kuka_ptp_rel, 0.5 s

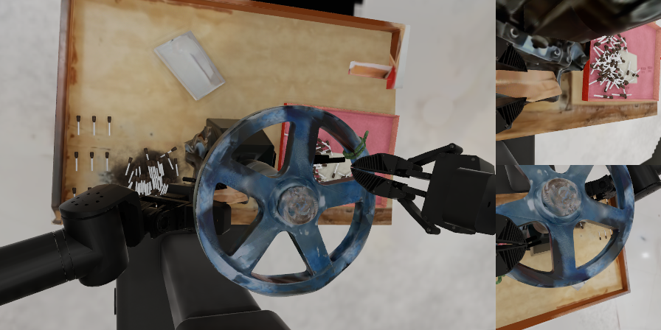R joints -136 -44 87 -106 -73 81 60, 393 -94 448, 9 42 -90, 98 -21 -1, 0. L joints -79 61 -104 -134 53 31 -14, 285 10 64, 0 -71 -71, -100 0 -1, 29. Camera 460 204 905, -12 -29 -95, 3 -96 29

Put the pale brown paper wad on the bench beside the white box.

L: PTP_REL {A1 -5.29, A2 10.50, A3 1.48, A4 -5.24, A5 0.19, A6 0.38, A7 -8.38}
L: GRIP(15.6)
